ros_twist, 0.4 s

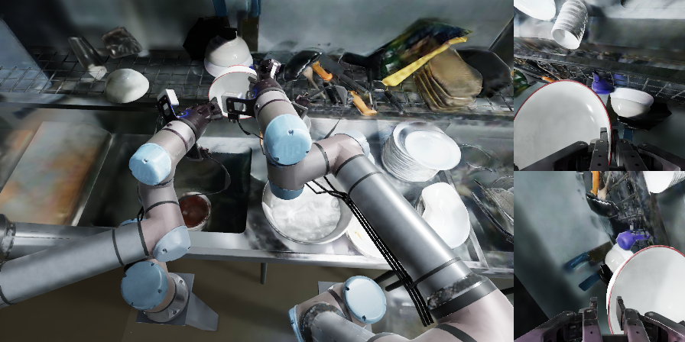R 452 17 562, 93 25 -25, -35 44 -83, 27. L 448 140 469, 93 -25 -26, 19 95 -24, 8. Camera -131 -24 1002, 55 4 -83, 6 -100 -1

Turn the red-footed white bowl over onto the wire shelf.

right_twist: {linear: {x: -0.022, y: -0.007, z: 0.007}, angular: {x: 0.00, y: 0.00, z: 0.00}}
right_gripper: {position: 0.027}
left_twist: {linear: {x: 0.000, y: 0.000, z: 0.000}, angular: {x: 0.00, y: 0.00, z: 0.00}}
left_gripper: {position: 0.000}
